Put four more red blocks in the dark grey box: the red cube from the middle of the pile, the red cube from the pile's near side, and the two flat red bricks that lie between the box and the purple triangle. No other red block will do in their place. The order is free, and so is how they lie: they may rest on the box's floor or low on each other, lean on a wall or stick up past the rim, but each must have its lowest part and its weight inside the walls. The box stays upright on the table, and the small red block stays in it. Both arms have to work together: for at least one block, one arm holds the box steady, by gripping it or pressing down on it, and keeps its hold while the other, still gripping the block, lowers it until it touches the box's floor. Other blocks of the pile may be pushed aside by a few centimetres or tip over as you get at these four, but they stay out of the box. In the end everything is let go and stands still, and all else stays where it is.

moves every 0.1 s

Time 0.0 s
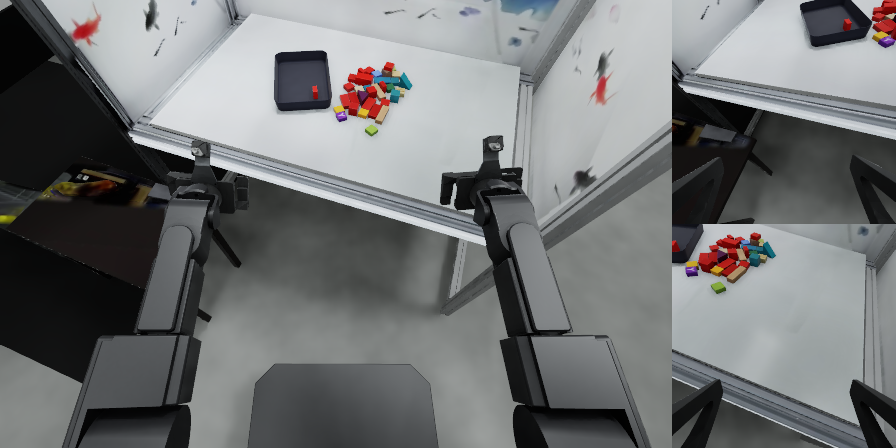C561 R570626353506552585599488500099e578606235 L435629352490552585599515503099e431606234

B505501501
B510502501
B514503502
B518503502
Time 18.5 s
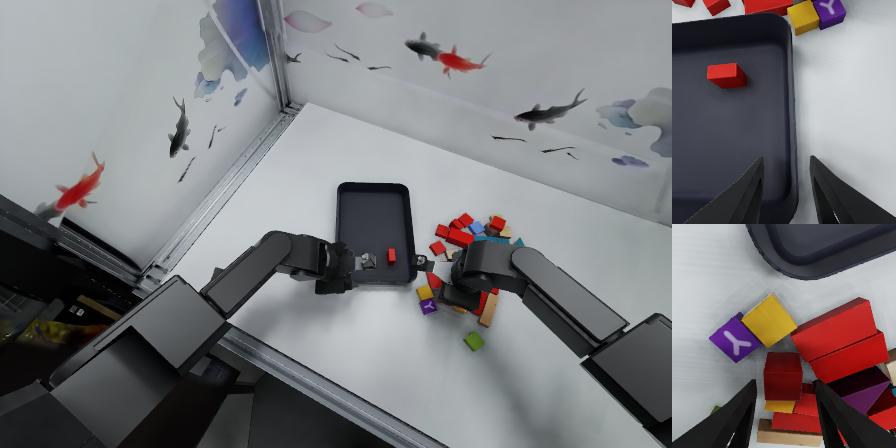C561 R562663297500600501538499593045e608590240 L511660305558581506495511401035e427598257

R499507499 L504509495
R498504500 L502507496
R496503500 L502506496
R495504500 L502507497
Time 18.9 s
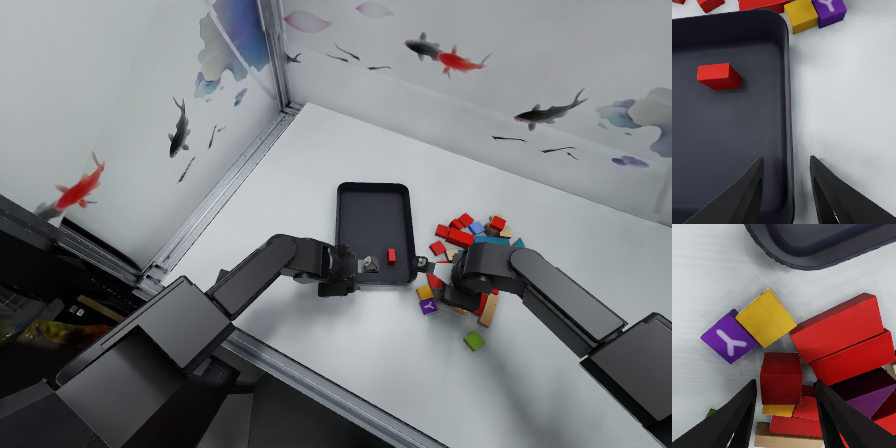C561 R563665297501600501538499593045e608590241 L512663305558581506496510401035e429598258

R495503499 L501506496
R495502499 L500503497
R494501500 L500502498
R494501500 L500501498
R494500500 L500501498
R494500500 L500501498
R494500500 L500501498
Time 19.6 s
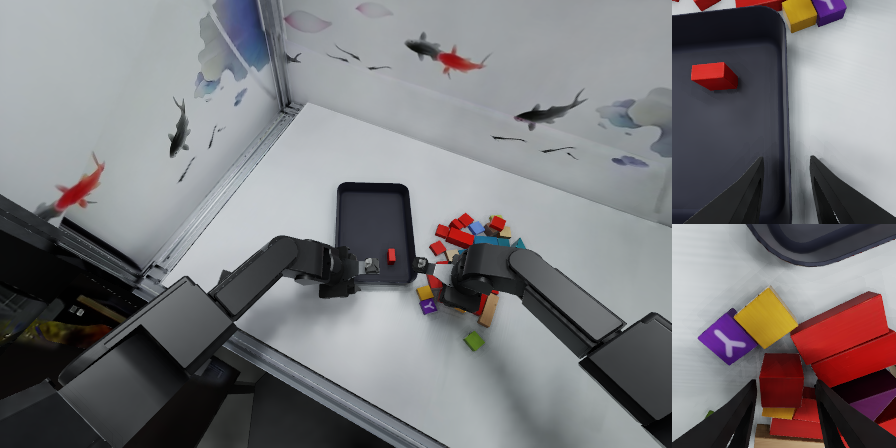C561 R563665297501600501538499593045e608590241 L512663304558581505495510401035e429599258

R495500500
R497500500
hold
hold
hold
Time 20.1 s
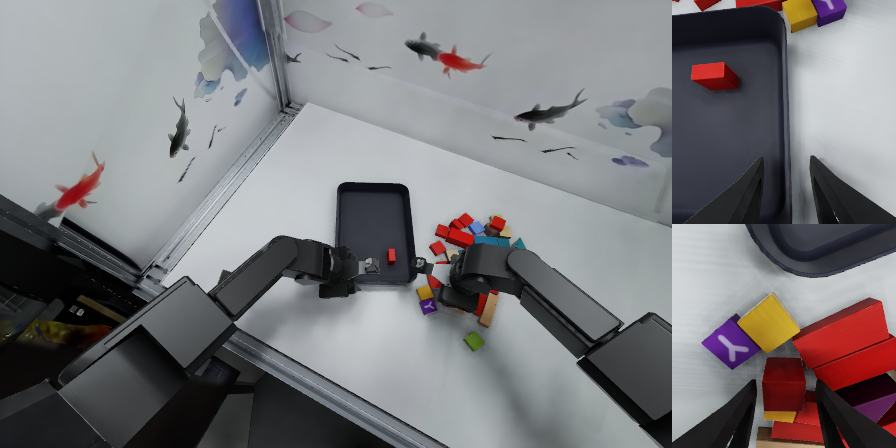C561 R562665297501600501538499593045e608590241 L512663304558581505496510401035e429599258

R499500500500500501478 L500500499500500500464
R499500500500500501478 L500500499500500500464
R500500500500500500489 L500500499500500500480
hold
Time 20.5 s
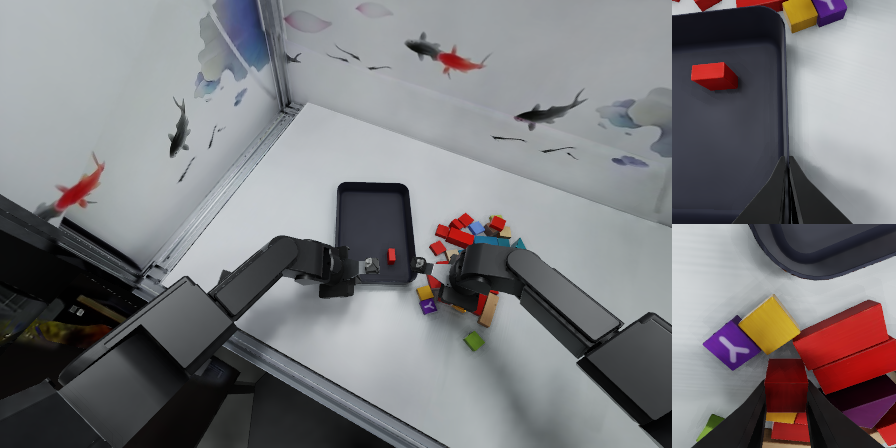C561 R562665297500600501537499593028e608590241 L512663304558581505496510401003e429599258

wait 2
R501498500500500500506
R500496500
R501492501
R500488503
R502483504
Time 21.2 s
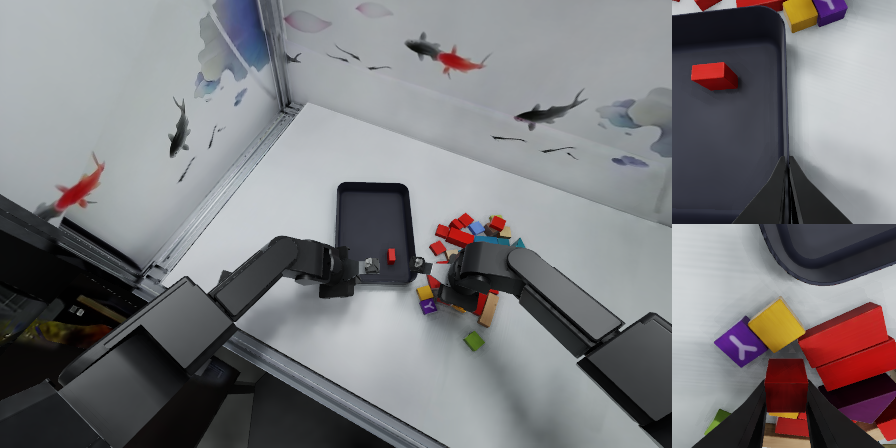C561 R560663296500600499537501593028e608590241 L512663304558581506496510401003e429599258

R503480505
R506483506
R508485505
R507486504
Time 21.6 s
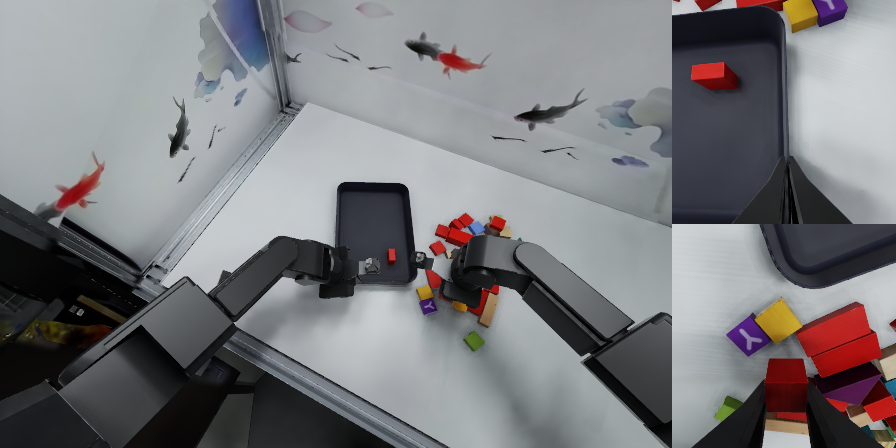C561 R560658297499600499537501593028e609589241 L512663304558581506496510401003e429599258

R506487504e511490504
R506488504e512489505
R508489503
R505490500
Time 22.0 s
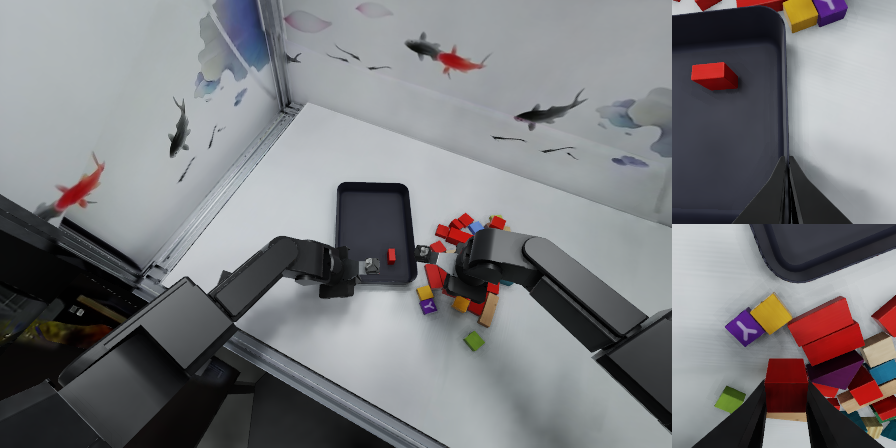C561 R561654298499600500538500593028e611587242 L512663304558581506496510401003e429599257

R503491499
R505493500
R506496500e509491505
R506498500e508492505
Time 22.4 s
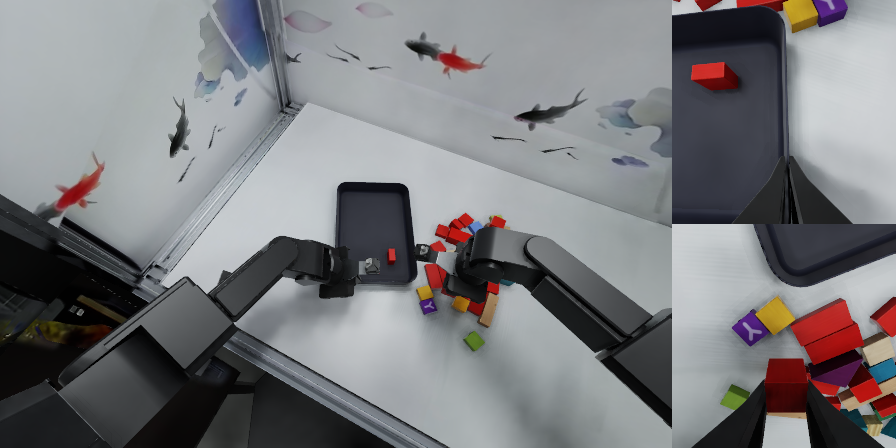C561 R560653298499600500538500593028e612586242 L512663304558581506496510401003e429599257

R507498501
R504498501
R503498501
R503498501
R503499501
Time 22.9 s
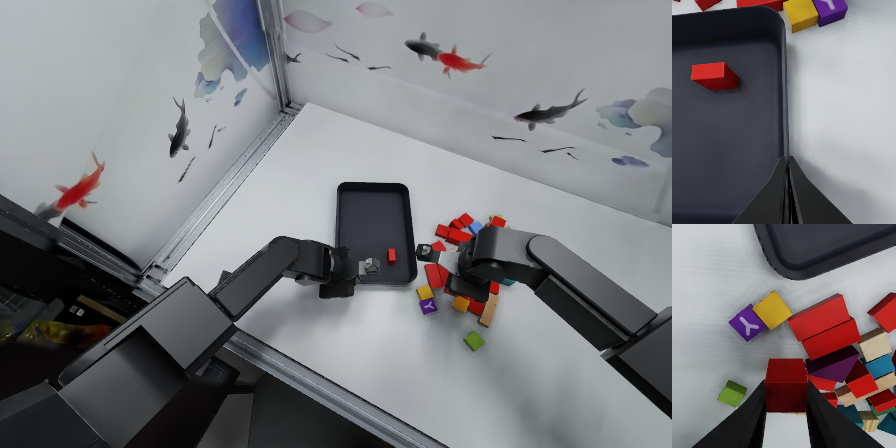C561 R561652298500600501537500593028e613585243 L512663304558581506496510401003e429599257

hold
hold
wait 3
R494500510500498500500
R488500521500496500500
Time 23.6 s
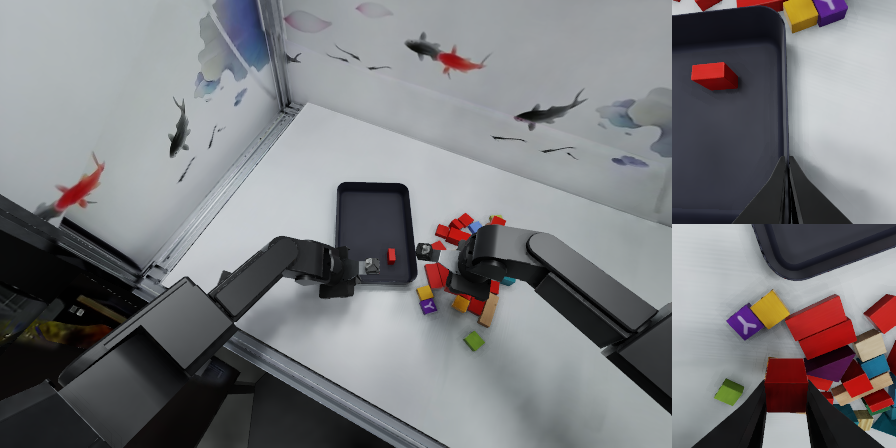C561 R561651300501600501535499594028e613584245 L512663304558581506496510401003e429599257

R483501532500495500500
R477503532499494501500
R479505529499494501500e482497538
R481505529499495500500e482493538
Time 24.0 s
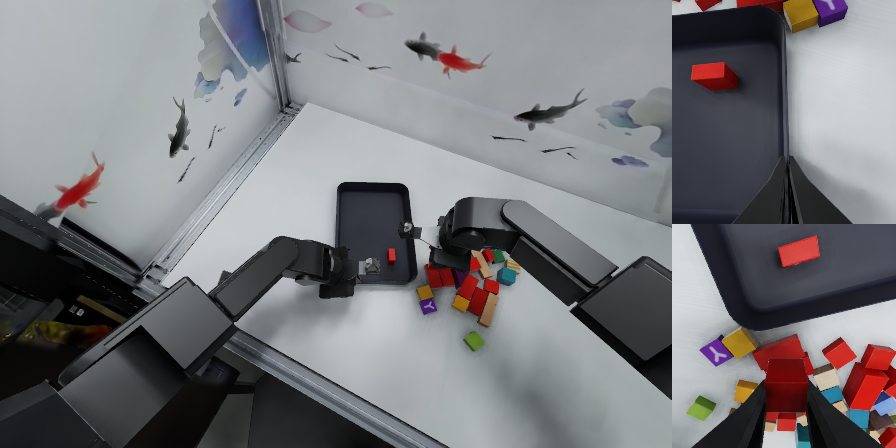C561 R554651313499600502526498597028e607584259 L512663304558581506496510401003e429599257

R484504531498494498500
R479504532498494500500
R483505520499496500500
R487506520499497499500
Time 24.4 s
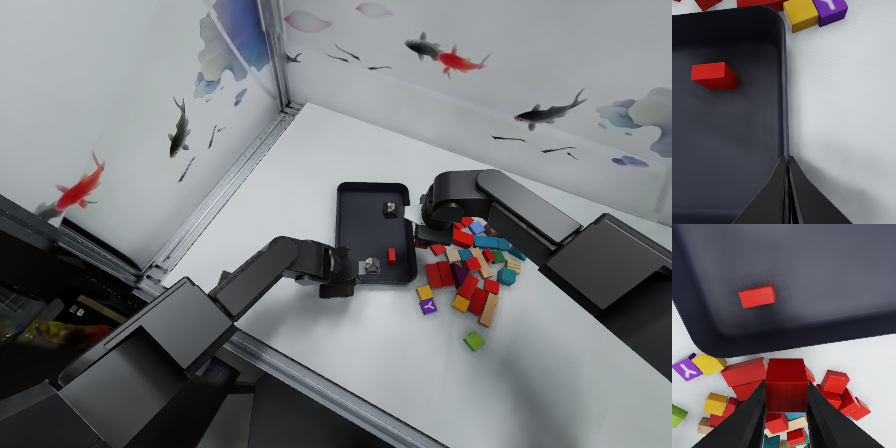C561 R548650324499600502518499598028e599581272 L512663304558581506496510401003e429599257

R486507523498494499500
R480504533499494499500
R483500525500497500500
R486507520499497499500
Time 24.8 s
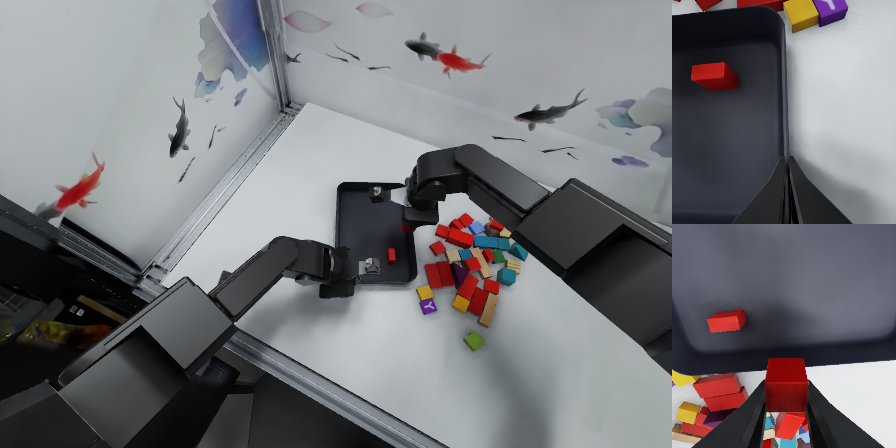C561 R542650336499600502510498599028e591577283 L512663304558581506496510401003e429599257

R487515521498494499500
R484513525498494499500
R487504519
R495513507
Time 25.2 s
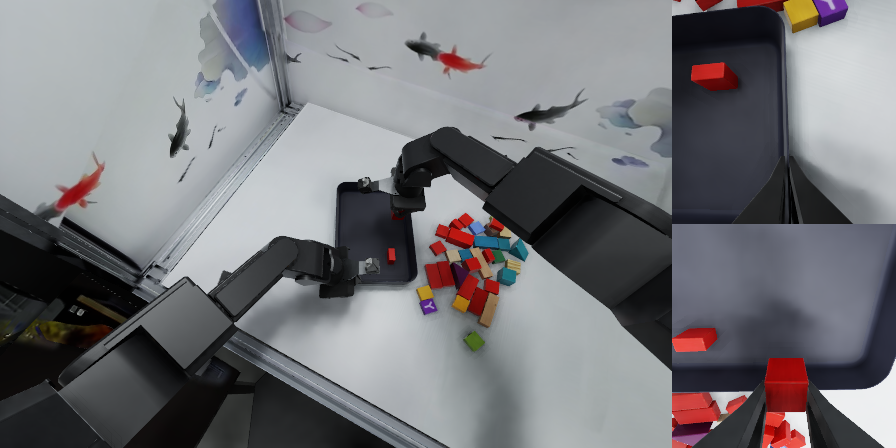C561 R536655341498600503502497600028e581575289 L512666301558581506497510401003e429602253

R500525499
R500526497497501497500
R495514500
R494509502
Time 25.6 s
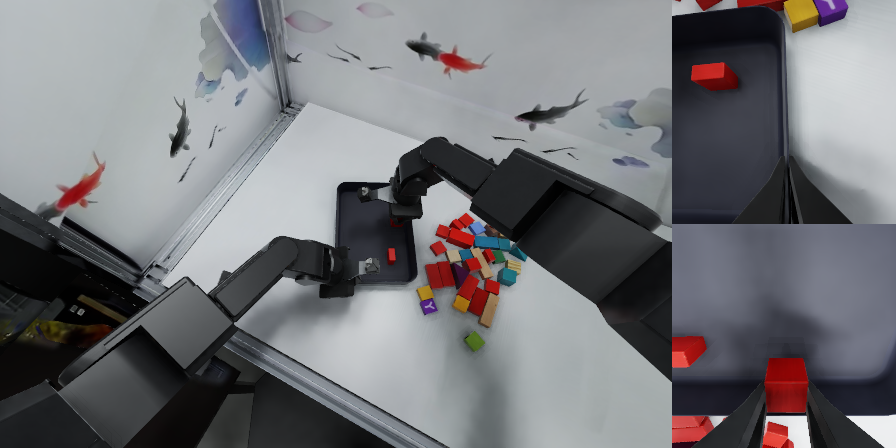C561 R537663341499600500503500600028e576575291 L512666301558581506497510401003e429602253

R497510501
R499512497
R498510497
R496509498
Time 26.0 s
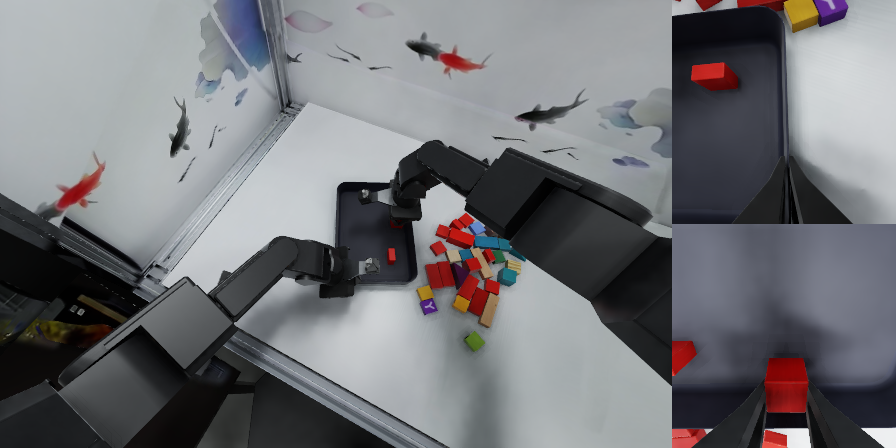C561 R537666341500600500503500600028e574574292 L512666301558581506497510401003e429602253

R496508499
R496506498
R496506498
R496506499
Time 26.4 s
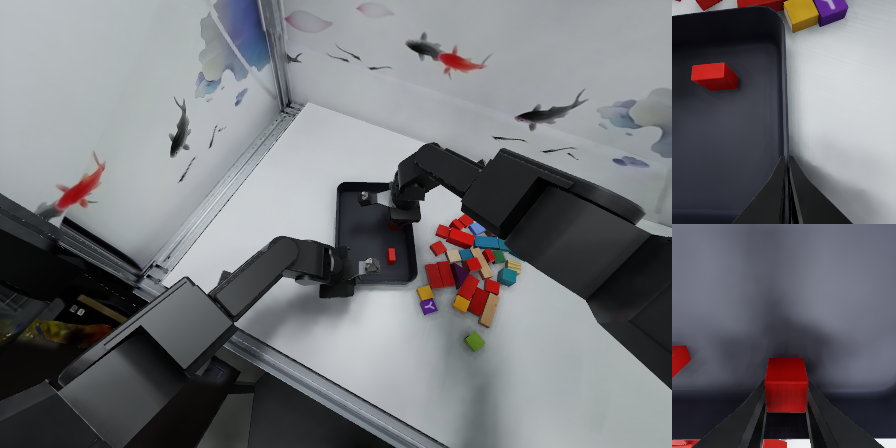C561 R537668341499600500503500600028e572574292 L512666301558581506497510401003e429602253

R496505498
R496504498
R497504497
R497504497
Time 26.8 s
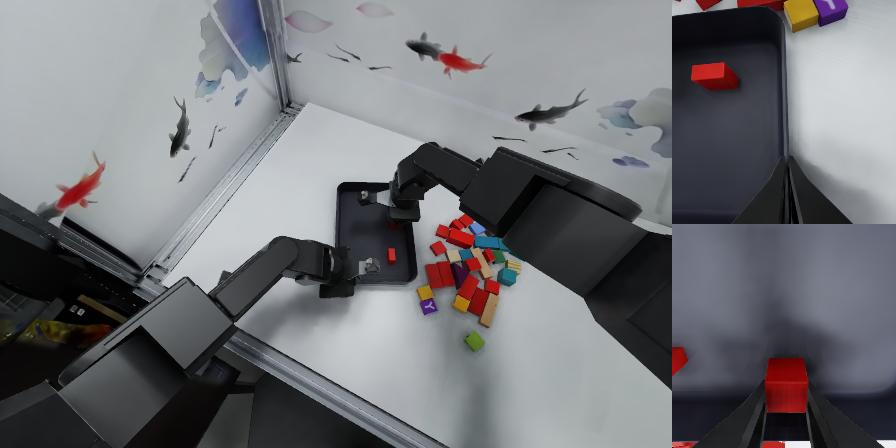C561 R537668342499600501503499600028e571574293 L512666301558581506497510401003e429602253

R496504496
R496504496
R497503497
R497503497
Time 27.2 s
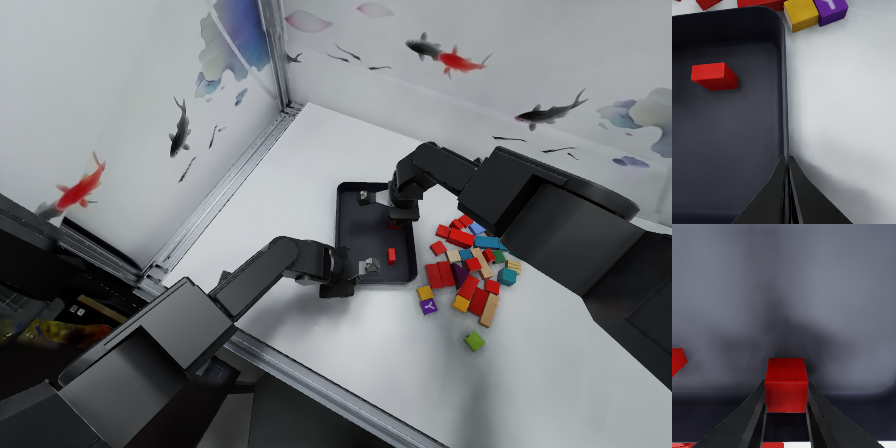C561 R537668342500600501503499600028e570573293 L512666301558581506497510401003e429602253

R498503497
R498503497
R498502497
R498503497500499500514
R498503497500499501512
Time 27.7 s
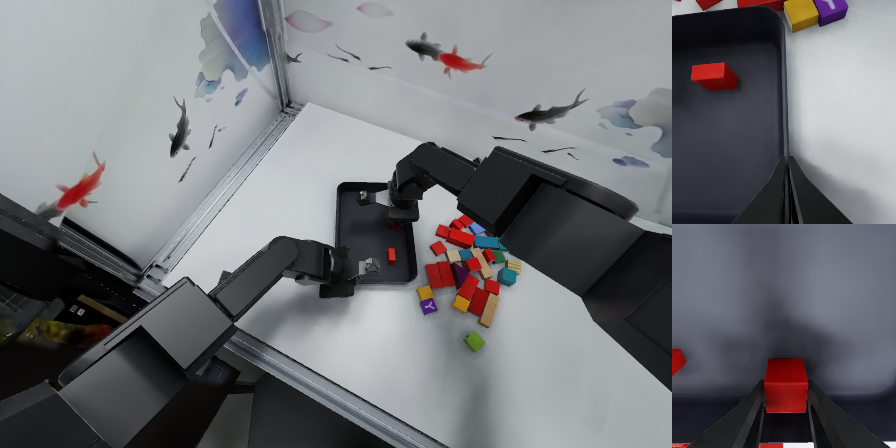C561 R537668342500600501503499600035e570573293 L512666301558581506497510401003e429602253

R498502497499500500508
R499501498
hold
hold
